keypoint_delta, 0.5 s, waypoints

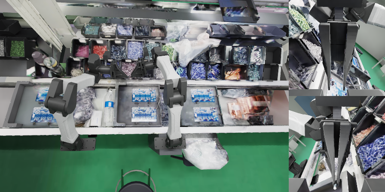R -29 733 374, -97 17 -17, -3 60 80, 24. L -73 740 366, 100 6 2, 5 -62 -78, 3. Camera 956, 6 95 31, 100 -6 0

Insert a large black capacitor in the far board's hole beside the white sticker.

R500500500500502504500496496 L491503501500500502501493496
